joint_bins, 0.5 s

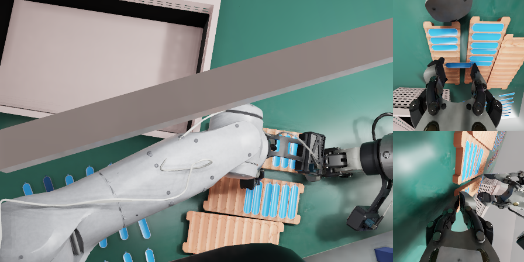R joints -73 -26 37 -81 -153 20 -43, 275 -239 21, 13 80 -58, 9 58 81, 0. L joints 26 -99 4 -62 44 -34 -57, 299 -149 46, -7 -22 -97, -93 36 -1, 56. Camera 205 -17 1186, 15 -4 -99, -23 -97 0

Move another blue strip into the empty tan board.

128 128 128 128 128 127 128 0 133 148 133 93 129 142 120 105
